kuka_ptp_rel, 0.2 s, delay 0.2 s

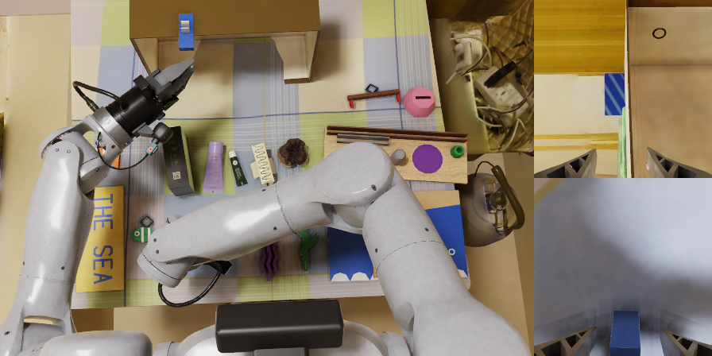R joints -31 -99 -22 -86 -24 56 76, 203 121 18, 14 -12 -98, 64 76 0, 29. L joints 90 -54 -81 -94 56 -40 3, 489 131 248, 64 -77 0, 0 0 -100, 23. Camera 91 11 1116, 22 -1 -98, -5 -100 0

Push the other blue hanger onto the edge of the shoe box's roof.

R: PTP_REL {A1 0.19, A2 0.37, A3 0.26, A4 -0.40, A5 0.09, A6 0.04, A7 0.06}
R: GRIP(0.0)
L: GRIP(24.1)
